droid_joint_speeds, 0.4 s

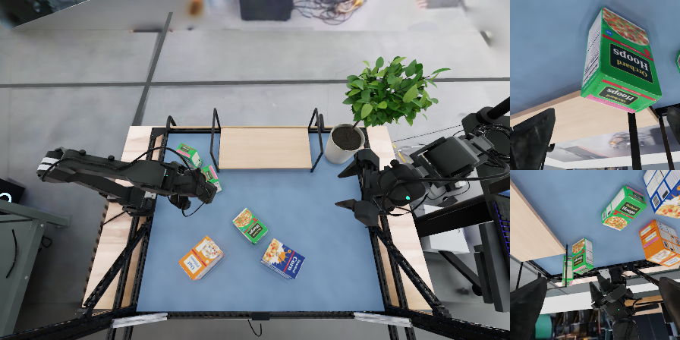R joints 25 69 93 -82 22 -145, -46 -213 342, 12 61 -78, -96 26 5, 79. L joints -6 71 54 -55 -28 121, 55 199 166, 43 -34 -83, 55 83 -6, 79. Camera -252 15 920, 41 0 -91, 0 -100 0

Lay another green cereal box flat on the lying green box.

[0.00, 0.00, 0.00, 0.00, 0.00, 0.00, 0.00, 0.87, -0.59, -0.57, 0.44, 0.08, 0.77, 0.00]
